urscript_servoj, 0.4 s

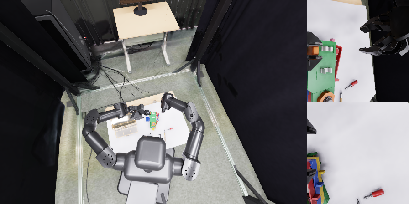R joints -100 -16 120 -79 115 -54 -50, 472 -95 136, -20 9 -98, -96 17 21, 56. L joints -81 52 -116 -102 61 0 -26, 425 43 129, 8 -84 -54, -100 -9 0, 16. Camera 66 -6 1294, 38 2 -92, 8 -100 2
servoj([-1.7455, -0.2760, 2.1027, -1.3826, 2.0036, -0.9484, -0.8718]) # right
rq_move(118) # right
servoj([-1.4128, 0.9044, -2.0162, -1.7876, 1.0733, 0.0078, -0.4507]) # left
rq_move(216) # left

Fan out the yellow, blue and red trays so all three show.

servoj([-1.4129, 0.9012, -2.0143, -1.7704, 1.0765, 0.0081, -0.4577]) # left
rq_move(255) # left
